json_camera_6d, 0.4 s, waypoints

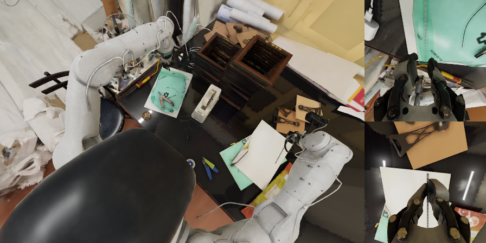R 546 74 719, 24 -8 97, 80 58 -15, 3. L -76 -315 825, 2 19 98, -28 94 -18, 17. Camera 786, 1 -28 -96
{"right": {"position": [0.546, 0.074, 0.719], "rotation": [0.546, -0.813, -0.203, 0.802, 0.578, -0.155], "gripper": 0.003}, "left": {"position": [-0.076, -0.315, 0.825], "rotation": [0.958, 0.275, -0.077, -0.285, 0.942, -0.177], "gripper": 0.017}}

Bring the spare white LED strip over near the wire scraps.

{"right": {"position": [0.392, 0.080, 0.719], "rotation": [0.331, -0.928, -0.169, 0.931, 0.351, -0.102], "gripper": 0.000}, "left": {"position": [-0.076, -0.315, 0.825], "rotation": [0.958, 0.274, -0.077, -0.284, 0.942, -0.177], "gripper": 0.018}}
